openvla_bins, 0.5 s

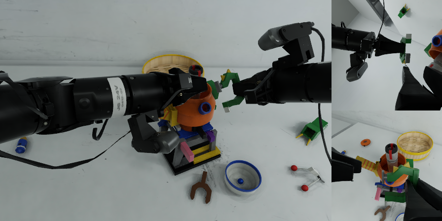R 144 -44 447, -55 -3 84, 80 -31 51, 14. L 48 -38 401, 84 -14 52, -51 12 85, 29. Camera 515, 1 -74 -67

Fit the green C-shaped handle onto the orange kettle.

128 128 128 128 128 129 0 149 125 140 129 128 128 71
